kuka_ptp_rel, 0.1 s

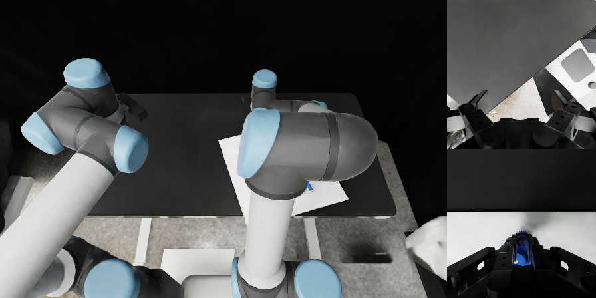R joints -184 -67 108 -131 -90 -20, 572 -155 51, 0 0 -100, 28 -96 0, 14. L joints -204 -116 117 -89 -90 17, 326 253 288, -4 2 -100, -66 -75 1, 85. Camera -81 -32 942, 54 1 -84, 0 -100 -1

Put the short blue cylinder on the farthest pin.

R: PTP_REL {A1 0.00, A2 0.08, A3 0.04, A4 -0.12, A5 0.00, A6 0.00}
R: GRIP(0.1)
